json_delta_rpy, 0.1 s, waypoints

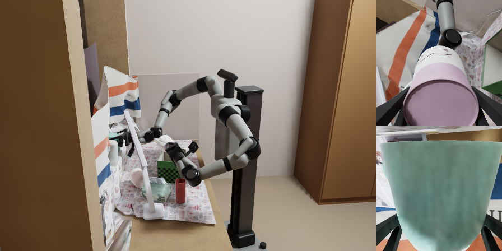R 652 -144 240, 90 -43 -3, 43 90 3, 84. L 405 138 255, 7 -99 10, -46 -12 -88, 65. Base. Camera 837 1590 930, -32 -88 -34, -94 34 0

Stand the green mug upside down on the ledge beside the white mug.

{"right": {"position": {"x": 0.0, "y": -0.6, "z": -15.2}, "grip": 0.92}, "left": {"position": {"x": 0.5, "y": 0.4, "z": -0.5}, "grip": 0.28}}
